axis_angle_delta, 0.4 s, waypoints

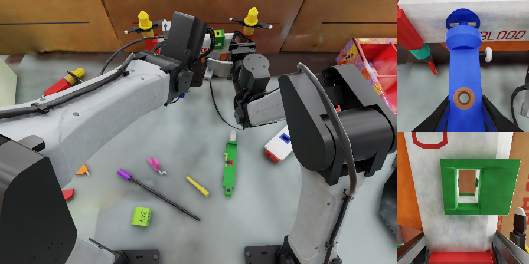R 564 -116 139, 100 7 1, -1 -1 100, 62. L 462 43 144, 72 3 -69, 3 -100 -1, 30. Camera 80 6 553, 43 -1 -90, -3 -100 0

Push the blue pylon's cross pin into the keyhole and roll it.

right position: 0.0 0.0 0.0; rotation: -0.32 0.79 0.52 0.3; gripper: 2.2
left position: 0.4 -0.3 0.1; rotation: -0.90 -0.41 -0.14 0.9; gripper: 0.0
